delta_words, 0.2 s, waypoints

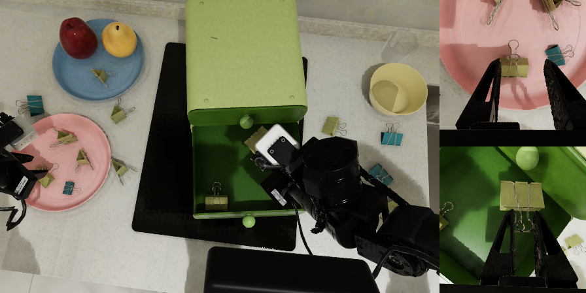R 85 568 157, -38 66 65, 74 -20 64, 16. L -350 690 163, 25 91 32, 78 0 -63, 38. Camera 760, 0 96 28, 100 0 0

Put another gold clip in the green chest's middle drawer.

R left 7 down 7 near 2 tipleft 1 close 16 L left 8 down 1 away 1 tipaway 0 open 1
